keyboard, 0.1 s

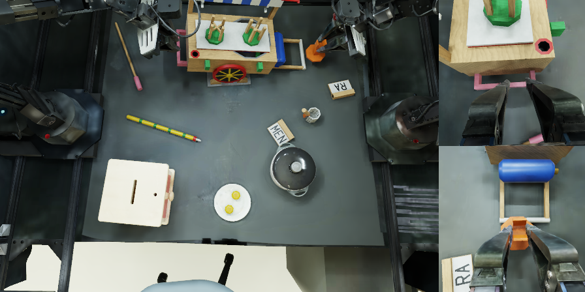R 279 744 461, -69 72 -5, -9 -1 100, 16. L -120 689 435, 57 82 3, 5 0 -100, 20. Camera 818, -1 97 22, 100 1 0

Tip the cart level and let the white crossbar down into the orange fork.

R> d2 f3 w3 x16 L> x1
